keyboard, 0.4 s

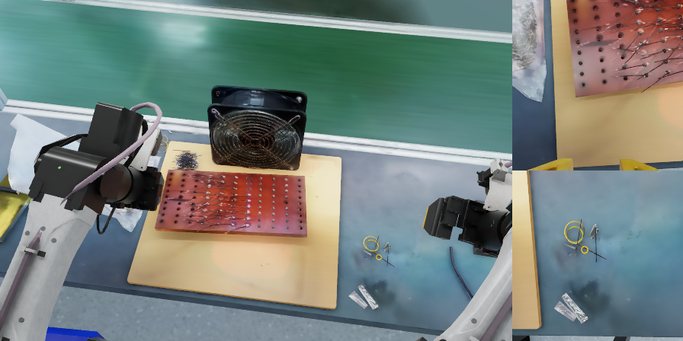R 339 704 346, -12 88 45, 95 23 -21, 94. L -189 692 417, 9 88 46, 98 0 -19, 19. Camera 968, 0 84 55, 100 0 0

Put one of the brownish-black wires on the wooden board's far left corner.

R> d44 f31 s4 i2 j12 L> d52 f19 s11 i1 x2
